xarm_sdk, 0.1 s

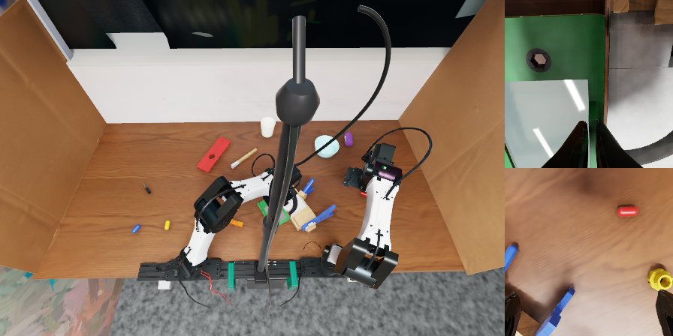R 243 -364 220, 38 -17 -91, -42 -91 0, 84. L 245 -89 51, 7 -18 -98, 44 -88 19, 4. Camera -184 42 995, 55 -2 -84, -2 -100 1
right.set_servo_cartesian([243.5, -363.6, 220.1, -179.8, -24.9, -24.8])
right.set_gripper_position(790)
left.set_servo_cartesian([245.4, -89.4, 51.0, 169.1, 1.1, 26.7])
left.set_gripper_position(42)

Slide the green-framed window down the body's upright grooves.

right.set_gripper_position(788)
left.set_servo_cartesian([246.1, -92.9, 51.0, 169.1, 1.5, 26.3])
left.set_gripper_position(0)
